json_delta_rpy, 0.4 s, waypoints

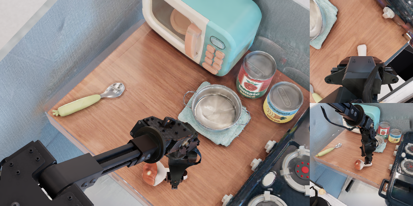R 266 -28 55, 1 0 -100, -74 -67 -1, 43. Camera 50 -174 864, 32 28 -90, 66 -75 0

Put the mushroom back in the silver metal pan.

{"arm": {"position": {"x": -1.5, "y": 2.0, "z": -34.6}, "rotation": {"roll": 0.3, "pitch": 1.8, "yaw": 0.3}, "grip": 0.79}}
